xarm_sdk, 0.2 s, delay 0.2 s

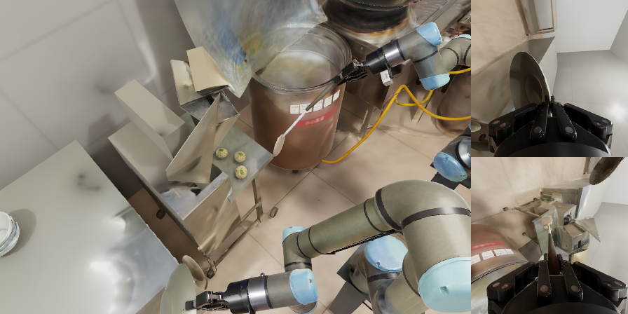R 465 -56 1053, 61 54 -57, 8 67 73, 24. L 267 805 1010, 60 76 -26, 16 20 97, 6. Camera 3 750 1899, 48 -31 -82, -68 -73 -12
right.set_servo_cartesian([465.1, -55.5, 1053.4, 127.9, 21.6, 147.5])
right.set_gripper_position(238)
left.set_servo_cartesian([267.0, 805.4, 1010.1, 105.0, -0.2, 141.7])
left.set_gripper_position(58)

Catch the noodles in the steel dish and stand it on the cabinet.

right.set_servo_cartesian([465.0, -55.4, 1053.5, 127.9, 21.6, 147.5])
right.set_gripper_position(4)
left.set_servo_cartesian([266.9, 805.1, 1013.8, 121.4, -0.2, 150.9])
left.set_gripper_position(1)
